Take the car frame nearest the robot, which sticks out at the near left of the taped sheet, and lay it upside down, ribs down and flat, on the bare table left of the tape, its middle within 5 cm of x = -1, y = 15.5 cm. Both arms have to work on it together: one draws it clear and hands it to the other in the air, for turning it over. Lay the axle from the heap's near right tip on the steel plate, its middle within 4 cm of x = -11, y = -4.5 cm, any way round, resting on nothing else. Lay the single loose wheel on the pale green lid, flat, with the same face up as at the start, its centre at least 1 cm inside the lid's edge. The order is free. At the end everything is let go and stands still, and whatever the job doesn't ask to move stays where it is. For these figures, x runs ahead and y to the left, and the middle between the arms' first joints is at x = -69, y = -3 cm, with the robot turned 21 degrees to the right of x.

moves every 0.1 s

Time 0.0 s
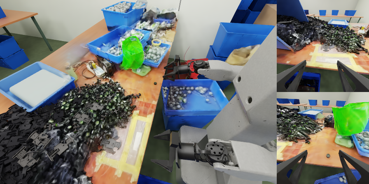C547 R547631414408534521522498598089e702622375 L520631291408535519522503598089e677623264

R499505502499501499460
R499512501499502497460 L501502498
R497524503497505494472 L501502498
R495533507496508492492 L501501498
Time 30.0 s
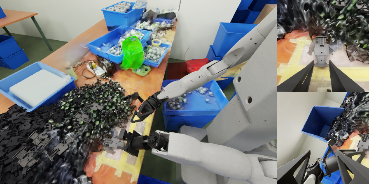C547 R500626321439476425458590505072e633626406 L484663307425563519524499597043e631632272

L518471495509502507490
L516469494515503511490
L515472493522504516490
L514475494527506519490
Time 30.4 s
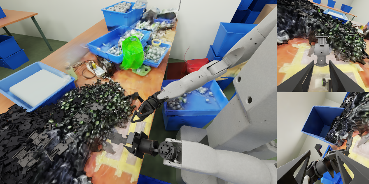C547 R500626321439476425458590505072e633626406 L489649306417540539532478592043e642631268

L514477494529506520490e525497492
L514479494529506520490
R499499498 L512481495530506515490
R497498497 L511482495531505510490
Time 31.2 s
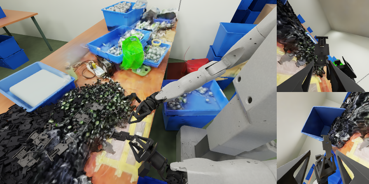C547 R497624318439475425457590505072e629625403 L498632301422473557552421534043e648631273

R488493480500501501500 L506484499532509491490e501500506
R488494483 L506486499528508493490
R492496487 L504490500519506495490
R494498490 L503493501514504496490
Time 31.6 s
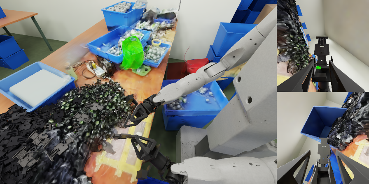C547 R493622313438474425456590505072e625625399 L501627301425461553545411498043e649631276

R497500495 L501496501506502498490e501500495
R499501497 L500497500e501500492
R500501497
R500501497
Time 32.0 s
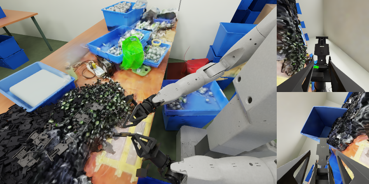C547 R492622313438474426456590505072e624625398 L501626302425459552544410493043e649631276

R500501497
R500501497
hold
hold
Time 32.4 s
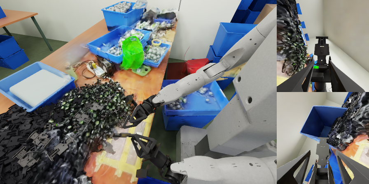C547 R492622312438475425456590505072e624625397 L500626302425460552544410494043e649631276

hold
hold
R497498496500500499500
R495498492
R491494484500500497500
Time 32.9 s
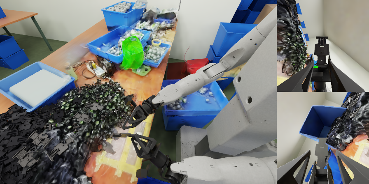C547 R491623311437477426458591507072e623625396 L500626301425460552544410494043e649631276

R488492478500499496500
R492492475
R497495476
R500500483
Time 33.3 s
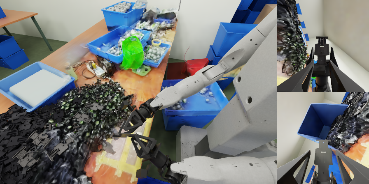C547 R488620302438477425460591506072e619624391 L500626301425460552544410494043e649631276

R501502488
R501502495
hold
R500501500500500500472
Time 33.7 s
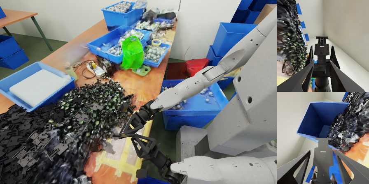C547 R488620300438478425460592506066e619624389 L500626301425460552544410494043e649631276

R500500500500500500472
R500500500500500500485
R500500500500500500494
R500499500500500500494
R500499500500500500494
R500500500500500500504
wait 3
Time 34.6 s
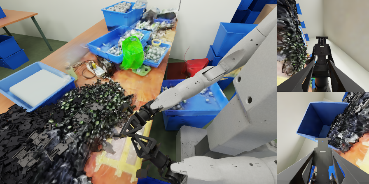C547 R488621300438478425460592506050e619624389 L500626301425459552544410494043e649631276

L500500500500500500519
L500500500500500500519
L500500499500500500514
L500499500e500500487
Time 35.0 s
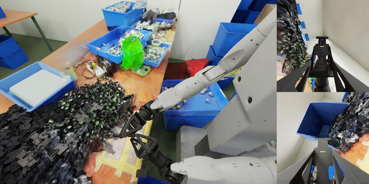C547 R488621300438478425460592506050e619624389 L500626301425460552544410494060e649631275

L504501497e504499483
L509504493
L520506482
L530506475
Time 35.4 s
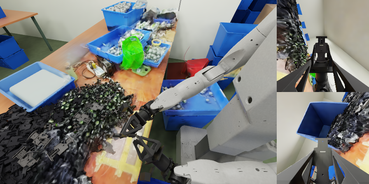C547 R488621300438478425460592506050e618624389 L505627298425460552544411495060e653630270

R500503496504499501500 L539503465
R500506492507498503500 L542502460
R499514484515495506500 L543499461
R495517481522494509500 L541499464
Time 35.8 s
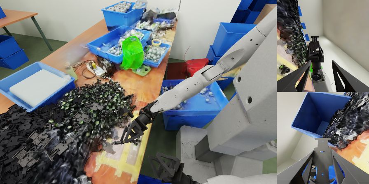C547 R489626293443487419455588517050e615622390 L521627282425460552544410495060e667626262

R492520477527493511500 L531499474
R491522476530492512500 L521499483
R491523475531492512500 L510500493
R492521473530491513500e467480493 L503497500
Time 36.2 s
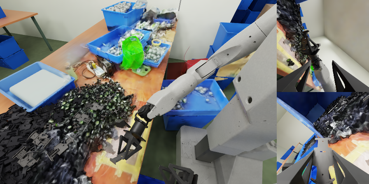C547 R487638283452515414439565545050e602615391 L528627275424461552543410496060e675622258

R492521472530491512500e467479486
R494521466530491512500
R495520464530490512500
R493519466529491512500
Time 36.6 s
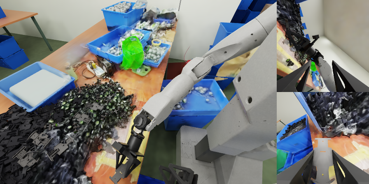C547 R487650271458545421424530557050e590607384 L528627275424461552543410495060e675622258

R491519469527492511500
R493521470525492510500
R496522474518494507500
R497521478511497504500
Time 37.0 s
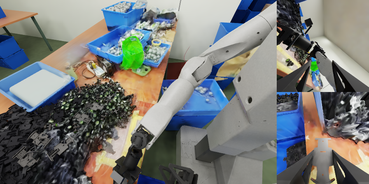C547 R485659261459562433416503555050e582599372 L528627275424461552543410495060e675622258

R498517487505499502500
R500513493
R500507499
R499504502
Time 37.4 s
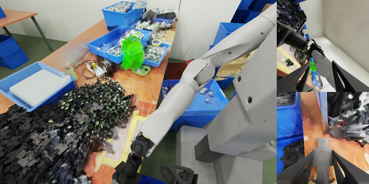C547 R485663257458564436416499554050e582597365 L528627275424461552543410495060e675622258

R500502501
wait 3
R500504500
R500507500
R501507500
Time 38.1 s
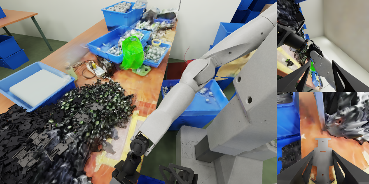C547 R483666259457565437417499555050e582597364 L528627275424461552543410495060e675622258

R502506497
R502505495
R502505495
R502505496
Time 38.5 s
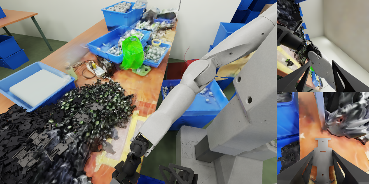C547 R483668258457564437417499555050e582597363 L528627275424461552543410495060e675622258

R502506498
R502506498
R502506498
R500500500
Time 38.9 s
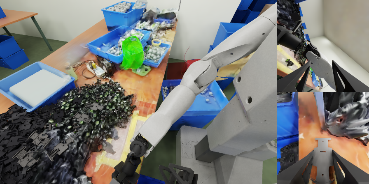C547 R483668258457563436416499555050e582597361 L528627275424461552543410495060e675622258

R500500500
hold
hold
R501501500500500500517
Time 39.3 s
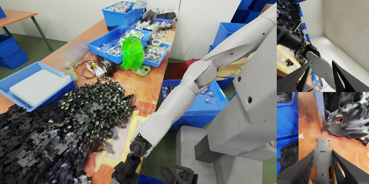C547 R482668258457563436416499555052e582597361 L528627275424461552543410495060e675622258

R501501500500500500517
R501500500500500500512
hold
R501497501
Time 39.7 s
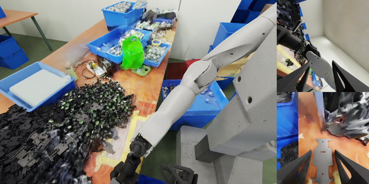C547 R483668258457563436416499555065e582597362 L528627275424461552543410495060e675622258

R501493501
R504482505
R505476513
R508472525
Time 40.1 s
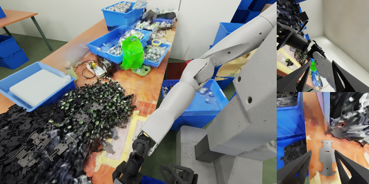C547 R486662257459564435415499553066e582598367 L528627275424461552543410495060e675622258

R511471532
R509478530
R507486522
R504495511
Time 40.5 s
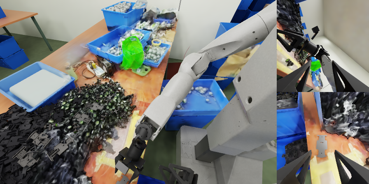C547 R488653269457564436416498555066e583601384 L528627275424461552543410495060e675622258

R503498501
R502499497
R501498497
R501498497
R501498497
R501498498
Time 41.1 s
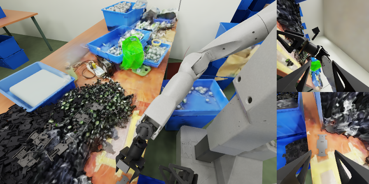C547 R489653269457564436416499555066e583601385 L528627275424461552543410495060e675622258

R501499499
hold
hold
hold
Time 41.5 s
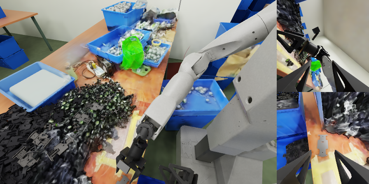C547 R489653269457564436416499555066e583601385 L528627275424461552543410495060e675622258

hold
hold
hold
hold
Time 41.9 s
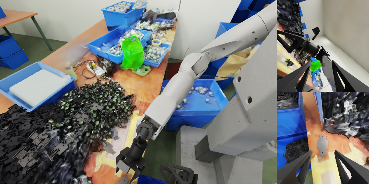C547 R489653269457564436416499555066e583601385 L528627275424461552543410495060e675622258

hold
hold
hold
hold
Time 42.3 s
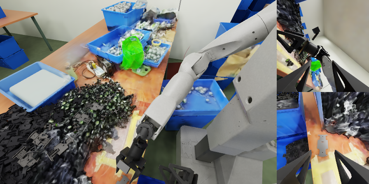C547 R489653269457564436416499555066e583601385 L528627275424461552543410495060e675622258

done
